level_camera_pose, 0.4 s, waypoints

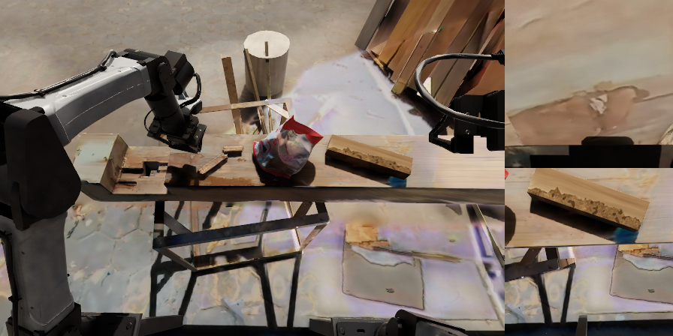R 311 276 212, 1 89 46, 100 1 -4, 98. L -189 523 382, 2 100 5, 96 0 -28, 84. Camera 585, -1 86 50, 100 1 0
R578569303501589546600501496098 L453631345502600505596500472084

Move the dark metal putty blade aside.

L454634357501600507600499493077
